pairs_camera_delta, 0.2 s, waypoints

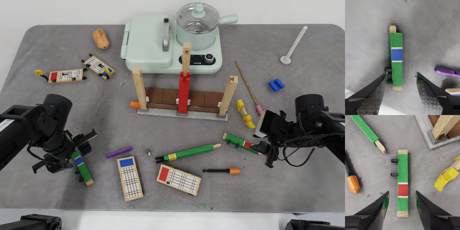R 249 81 697, -45 23 86, 44 -78 44, 39. L -271 131 664, 5 49 87, 82 -52 25, 41. Camera 702, 0 -49 -87

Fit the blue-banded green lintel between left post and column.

R: position x=+0 y=+0 z=+0 rotation rx=+0.0 ry=+0.0 rz=+0.0 grip=+1 | L: position x=-9 y=+1 z=+0 rotation rx=+0.6 ry=-2.3 rz=+1.2 grip=+1
